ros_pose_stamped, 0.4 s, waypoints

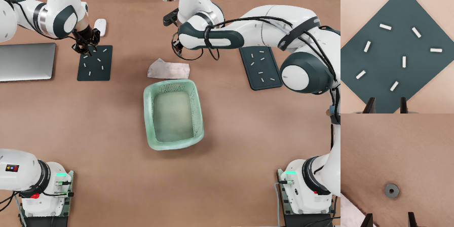R 593 -46 78, 6 6 -100, 62 -78 -1, 42. L 546 369 131, -1 0 -100, 72 -69 -1, 30. Camera -94 18 1035, 35 0 -94, -1 -100 -1
right_pose: {position: {x: 0.5933, y: -0.0460, z: 0.0782}, orientation: {x: -0.943, y: -0.330, z: -0.038, w: 0.017}}
right_gripper: {position: 0.0419}
left_pose: {position: {x: 0.5459, y: 0.3691, z: 0.1313}, orientation: {x: -0.920, y: -0.392, z: 0.002, w: 0.003}}
left_gripper: {position: 0.0303}

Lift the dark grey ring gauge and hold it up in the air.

right_pose: {position: {x: 0.6061, y: -0.0333, z: 0.0268}, orientation: {x: -0.942, y: -0.334, z: -0.040, w: 0.015}}
right_gripper: {position: 0.0421}
left_pose: {position: {x: 0.5729, y: 0.3674, z: 0.0373}, orientation: {x: -0.922, y: -0.388, z: 0.003, w: 0.002}}
left_gripper: {position: 0.0304}
